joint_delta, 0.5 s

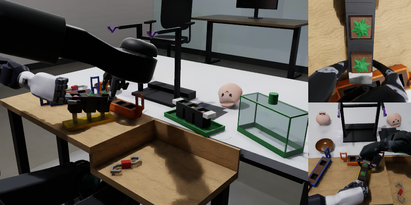R joints -66 -27 67 20 -6 -20 35, 436 -6 68, -25 10 -96, 27 96 3, 35, tips -3 92 169, -5 145 185, -15 93 120, -33 96 122, -55 97 119. L joints -44 47 -82 -31 115 0 -10, 340 23 88, 89 -23 -39, -26 -96 -4, 34, tips -1 107 159, 0 164 168, 8 104 106, 27 105 107, 46 109 110. Camera -155 -801 418, 67 66 -34, 70 -72 -1

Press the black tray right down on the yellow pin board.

R486504541484490524485465t500500500i500500500 L560489491551579564533466
